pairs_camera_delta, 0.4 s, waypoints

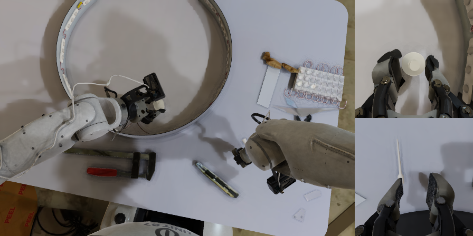R 200 104 843, 1 21 98, -84 54 -11, 36. L -59 -41 879, 64 -16 75, 42 89 -17, 33. Camera 897, 0 -18 -98

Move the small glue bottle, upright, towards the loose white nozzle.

R: position x=+19 y=-17 z=+6 rotation rx=+3.0 ry=-0.7 rz=+4.3 grip=-1 | L: position x=+1 y=-1 z=-11 rotation rx=+0.1 ry=+0.0 rz=+0.0 grip=-33
